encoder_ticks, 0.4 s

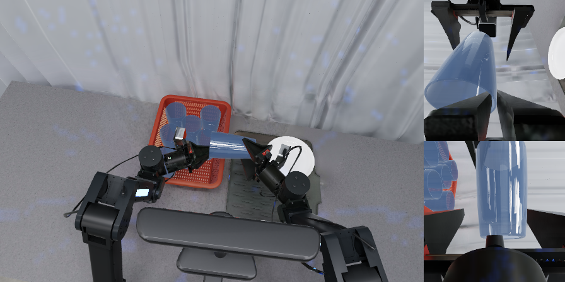R joints 15 100 40 62 -29 90, 422 -47 281, 72 70 0, 1 0 100, 83. L joints -9 116 49 72 57 -94, 425 40 257, 42 -91 4, -1 -4 -100, 6. Camera 2 22 1048, 49 3 -87, 10 -100 2
2223,3187,2498,2759,1722,3071,83,1949,3365,2610,2865,2691,976,6

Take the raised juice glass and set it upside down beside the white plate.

2224,3190,2498,2766,1726,3072,29,1950,3368,2613,2868,2695,975,0
